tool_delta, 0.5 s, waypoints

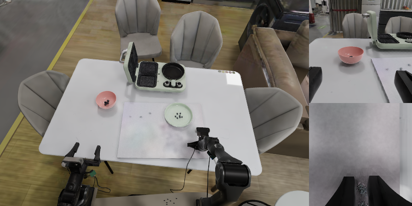R 285 1002 382, 1 96 28, 100 1 -6, 12. L -290 836 310, 12 7 99, 99 2 -12, 84. Camera 1029, 2 83 56, 100 -3 0

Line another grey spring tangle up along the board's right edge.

R499501505500499500498
